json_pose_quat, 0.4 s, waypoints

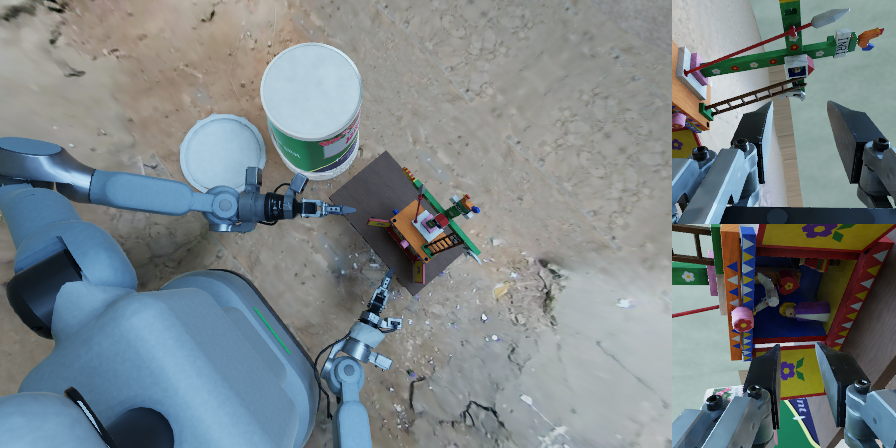R 391 -90 239, 89 40 -22, -16 -18 -97, 24. L 390 90 439, 74 -68 4, -13 -8 99, 35. Camera 274 3 1205, 9 11 -99, 77 -64 0
{"right": {"position": [0.391, -0.090, 0.239], "rotation": [0.507, -0.675, 0.392, -0.365], "gripper": 0.024}, "left": {"position": [0.390, 0.090, 0.439], "rotation": [0.637, 0.654, 0.231, 0.338], "gripper": 0.035}}

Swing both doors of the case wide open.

{"right": {"position": [0.390, -0.089, 0.240], "rotation": [0.508, -0.674, 0.393, -0.365], "gripper": 0.026}, "left": {"position": [0.391, 0.090, 0.445], "rotation": [0.640, 0.650, 0.228, 0.341], "gripper": 0.036}}
